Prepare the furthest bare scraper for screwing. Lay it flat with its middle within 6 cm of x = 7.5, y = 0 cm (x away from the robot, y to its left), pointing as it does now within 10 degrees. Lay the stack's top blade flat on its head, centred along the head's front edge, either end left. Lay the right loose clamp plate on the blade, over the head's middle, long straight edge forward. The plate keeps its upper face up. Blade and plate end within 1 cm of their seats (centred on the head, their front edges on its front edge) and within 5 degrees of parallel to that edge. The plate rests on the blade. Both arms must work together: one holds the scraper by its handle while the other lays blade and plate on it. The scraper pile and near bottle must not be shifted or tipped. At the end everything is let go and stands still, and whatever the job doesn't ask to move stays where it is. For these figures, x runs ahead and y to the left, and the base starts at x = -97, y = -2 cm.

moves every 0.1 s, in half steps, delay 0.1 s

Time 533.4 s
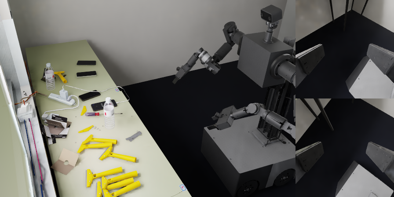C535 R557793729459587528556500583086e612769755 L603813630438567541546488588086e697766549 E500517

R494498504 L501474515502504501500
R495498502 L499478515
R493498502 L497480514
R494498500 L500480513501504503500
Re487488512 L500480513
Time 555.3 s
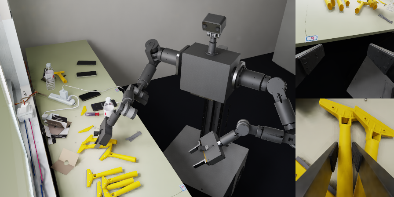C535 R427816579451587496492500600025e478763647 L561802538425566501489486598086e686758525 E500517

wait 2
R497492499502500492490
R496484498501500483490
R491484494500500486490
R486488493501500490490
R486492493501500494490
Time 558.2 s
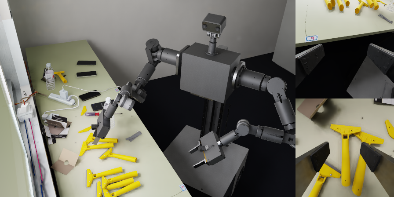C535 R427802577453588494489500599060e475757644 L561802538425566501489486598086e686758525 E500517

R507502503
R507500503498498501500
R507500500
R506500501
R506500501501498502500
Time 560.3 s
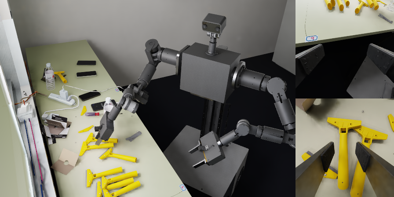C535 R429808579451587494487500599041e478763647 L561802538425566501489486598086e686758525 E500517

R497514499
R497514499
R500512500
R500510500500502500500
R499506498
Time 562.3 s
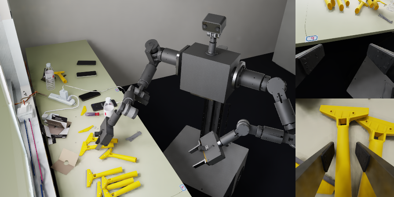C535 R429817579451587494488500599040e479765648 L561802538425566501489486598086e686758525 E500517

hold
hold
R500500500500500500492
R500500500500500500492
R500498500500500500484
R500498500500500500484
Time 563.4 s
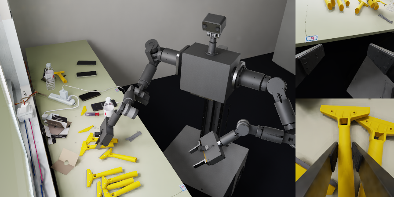C535 R429817579451587494488500599024e479765648 L561802538425566501489486598086e686758525 E500517

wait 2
R500482500
R500466500
R503462501
R504460499
R507462500
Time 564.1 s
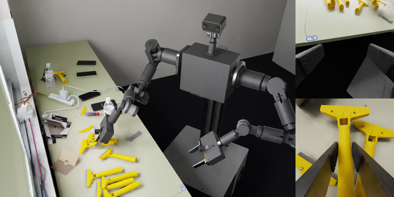C535 R429810579450586494488500599024e478764647 L561802538425566501489486598086e686758525 E500517

R508462502
R506478501
R502494499
hold
hold
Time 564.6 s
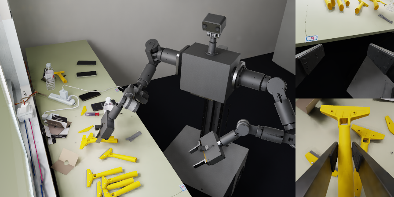C535 R430805579450586494488500599024e478763646 L561802538425566501489486598086e686758525 E500517

hold
R509498506
R520498513497500499490
R525500512
R525502512
R523502514499498498490
R524502515
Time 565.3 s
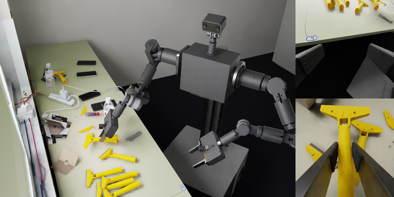C535 R437804581451587491486502599024e479766648 L561802538425566501489486598086e686758525 E500517

R524500515498500501490
R513500508
R513500508
R519500511
R525500512497500499490
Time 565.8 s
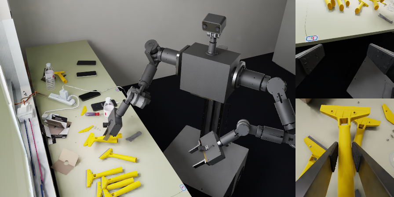C535 R442805585451587491487503599024e481770651 L561802538425566501489486598086e686758525 E500517

R525500512
R523502514
R523500514497498499490
R523500514
R513502508
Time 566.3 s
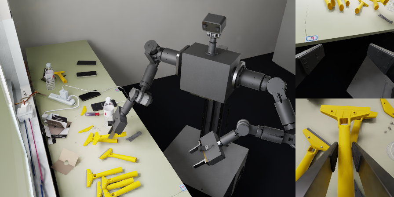C535 R448805588452587488486505599024e483773653 L561802538425566501489486598086e686758525 E500517

R514500507
R522500512
R523500514497500499490
R523500514
R523500514
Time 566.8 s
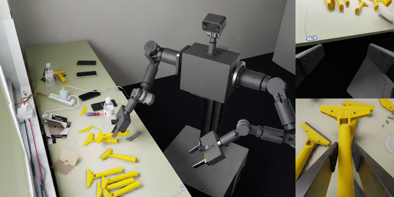C535 R453805591452587488486506599024e485776655 L561802538425566501489486598086e686758525 E500517

R525500512498498501490
R525500512
R513502508
R513500508
R522500512497500499490
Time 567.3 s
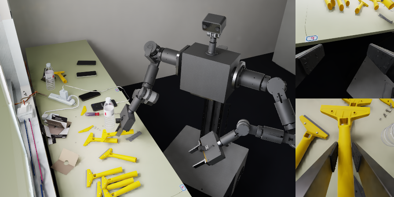C535 R458805594451586486485507599024e487779658 L561802538425566501489486598086e686758525 E500517

R525500512e500506512
R523500514e499504510
R523500514500498500490
R523500514497498499490
R525500512
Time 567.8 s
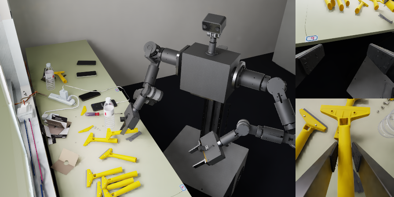C535 R465805597452586484484509598024e489781659 L561802538425566501489486598086e686758525 E500517

R514500507
R512502511
R516504518
R519504518497500499490
R521502517
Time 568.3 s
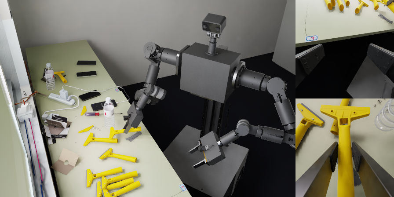C535 R469806601452586483484510598024e491783662 L561802538425566501489486598086e686758525 E500517

R519504518
R518504520
R518502517
R511502510
R507504510
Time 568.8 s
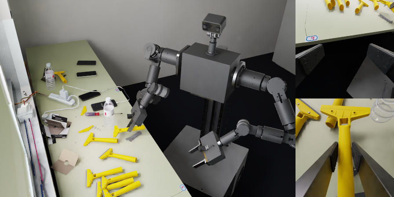C535 R474807605452586483484511598024e494786665 L561802538425566501489486598086e686758525 E500517

R505504516
R505504516498500501490
R504504514
R503504512
R503504512
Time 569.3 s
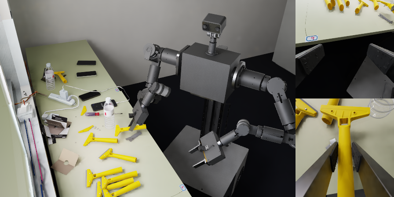C535 R476808608452586482484512598024e495788668 L561802538425566501489486598086e686758525 E500517

R502502511
R503502508
R503502508
R503502508
R503502508
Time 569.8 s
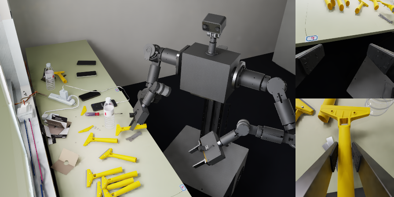C535 R477809611452586482484512598024e496789670 L561802538425566501489486598086e686758525 E500517

R502502506
R502502506e514506507
R502500506e517506508
R503500505
R502502506
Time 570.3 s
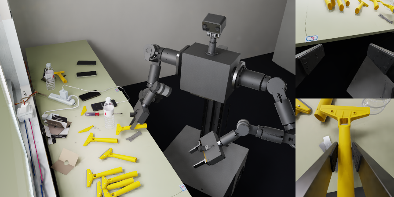C535 R477810613451585482484511598024e497790672 L561802538425566501489486598086e686758525 E500517

R502502506
R502500506
R502502506
R502502506e515506509
R502500503e516506506
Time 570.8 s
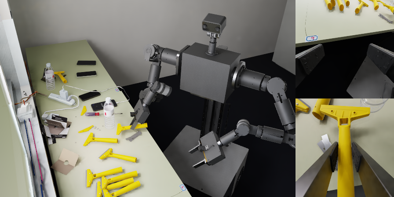C535 R478810615451585482484511598024e498790673 L561802538425566501489486598086e686758525 E500517

hold
hold
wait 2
R498502501
R498504504
R498504504
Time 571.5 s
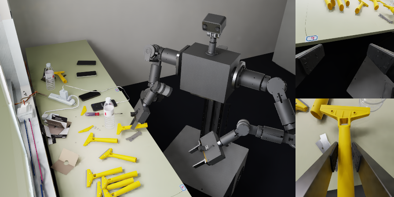C535 R478811615452586482484511598024e500791674 L561802538425566501489486598086e686758525 E500517

R498504504
R498504504
R498504504
R499504503e513504508
R498504501e515504509
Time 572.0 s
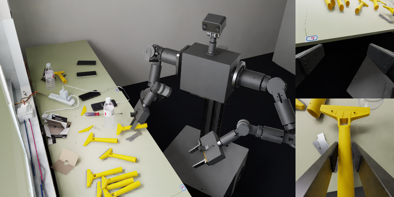C535 R477812616451586482484511598024e500792676 L561802538425566501489486598086e686758525 E500517

R499504503
R499504503
R498506501500498500490
R498506501
R498504504
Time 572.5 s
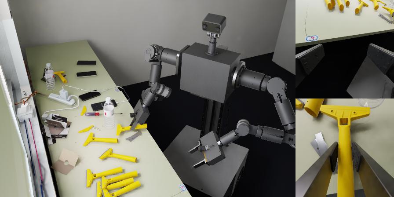C535 R477814616452586482483511598024e502793678 L561802538425566501489486598086e686758525 E500517

R499502503
R500504500
R500506500e513504508
R498506501e514504507
R501506502
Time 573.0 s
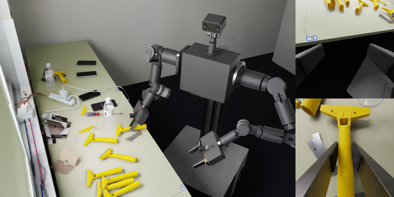C535 R477815617452586482483511598024e502793680 L561802538425566501489486598086e686758525 E500517

R501506502
R500506500
hold
R500502500
R500504500
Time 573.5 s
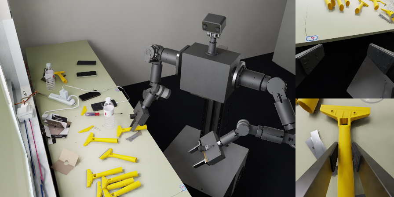C535 R477817617452586481483511598024e503794681 L561802538425566501489486598086e686758525 E500517

hold
hold
hold
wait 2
R500500500500500500519
R500500500500500500519
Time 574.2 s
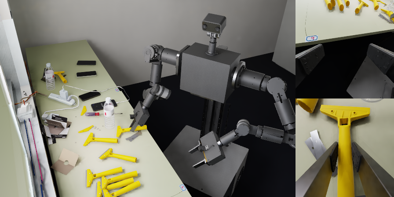C535 R477817617452586481483512598030e503794681 L561802538425566501489486598086e686758525 E500517

R500500500500500500506
hold
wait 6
R491466494501498497500
R483432489504496495500
R490454480507490488500
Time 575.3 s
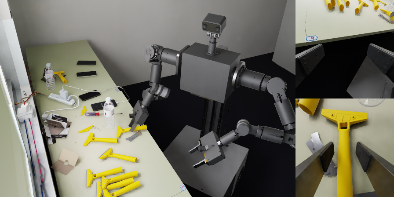C535 R475811616453587483482510598042e502792677 L561802538425566501489486598086e686758525 E500517

R499486472510486482500
R499496477507488486500
R498496475507488486500
R498498475511486483500
R499496479508488487500
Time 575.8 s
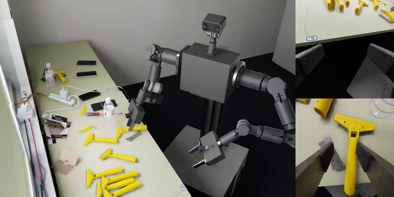C535 R474809611468593485472505596042e498788666 L561802538425566501489486598086e686758525 E500517

R499496479507490488500
R499498479508490487500
R500498481508490487500e468478480
R499498484505492490500e465480487
R497496488505492492500
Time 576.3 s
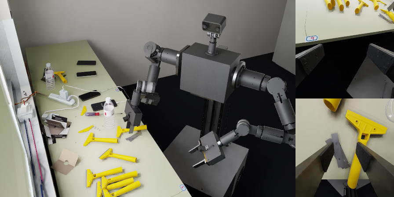C535 R474809605482598491462502593042e492782658 L561802538425566501489486598086e686758525 E500517

R500498488505492492500
R500498488505494492500
R500498488505494492500
R500498488505494492500e474482493
R499498491503494493500e472482497
